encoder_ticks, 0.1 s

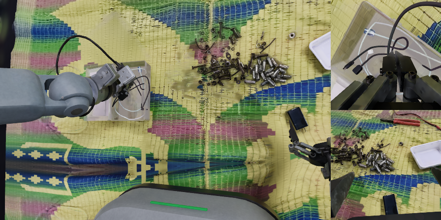R joints -122 50 41 114 32 -1 -6, 286 -324 210, 77 22 -60, 27 -96 -1, 101. L joints 156 60 -60 -97 -96 19 -22, 395 190 100, 21 -3 -98, -81 -56 -16, 3. Camera 284 -198 850, 2 34 -94, 0 -94 -34
660,2613,2520,3348,2409,2032,1982,101,3823,2736,1365,948,955,2267,1803,3

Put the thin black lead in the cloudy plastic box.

660,2613,2520,3348,2409,2032,1982,101,3828,2745,1382,998,973,2271,1860,0
